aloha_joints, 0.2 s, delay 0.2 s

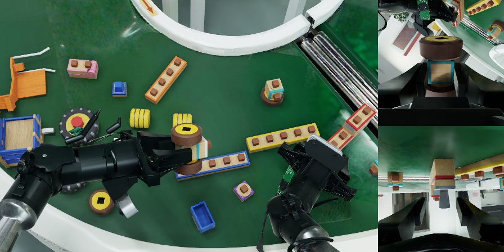R joints 36 114 -63 92 -49 -49, 459 -181 71, 82 -37 -44, 43 90 5, 52. L joints -3 83 -53 -87 57 -108, 337 95 231, 45 -86 -26, 64 51 -57, 31. Camera 10 22 1019, 42 9 -90, 20 -98 0
[-0.058, 1.457, -0.923, -1.512, 0.987, -1.886, 0.44, 0.632, 1.994, -1.105, 1.613, -0.863, -0.857, 0.73]

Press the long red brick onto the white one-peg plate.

[-0.058, 1.457, -0.923, -1.511, 0.988, -1.886, 0.00, 0.580, 2.100, -1.148, 1.581, -0.794, -0.861, 0.73]
